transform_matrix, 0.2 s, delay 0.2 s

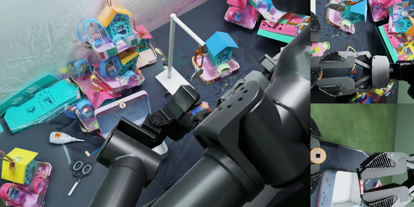R 143 25 174, 11 89 -44, 99 -12 0, 23. L 196 73 238, -2 -83 -55, -100 7 -6, 21. Camera -22 469 1084, 33 -33 -89, -70 -71 0
right matrix: 0.050 0.993 0.109 0.143 0.436 -0.120 0.892 0.025 0.899 0.003 -0.439 0.174; gripper: 0.023
left matrix: -0.086 -0.996 -0.022 0.196 -0.551 0.066 -0.832 0.073 0.830 -0.059 -0.555 0.238; gripper: 0.021

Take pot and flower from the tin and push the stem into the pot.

right matrix: 0.049 0.993 0.109 0.143 0.436 -0.120 0.892 0.025 0.898 0.004 -0.439 0.174; gripper: 0.012
left matrix: -0.257 -0.946 -0.196 0.162 -0.344 0.279 -0.896 0.030 0.903 -0.163 -0.397 0.260; gripper: 0.017
